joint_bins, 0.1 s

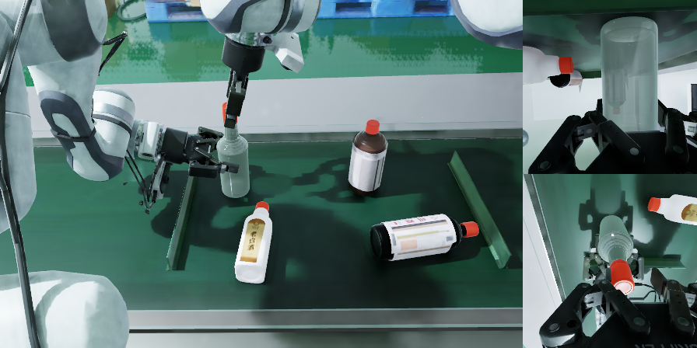R joints 30 26 7 -95 13 128 -64, 549 137 222, -2 25 -97, -100 -3 1, 57. L joints 6 41 2 -111 -77 99 152, 566 136 96, 0 -96 -27, 100 -1 3, 66. Camera -186 38 702, 75 4 -66, 3 -100 -4

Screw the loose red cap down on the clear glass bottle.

132 133 125 137 121 118 133 162 128 128 128 127 127 128 128 73
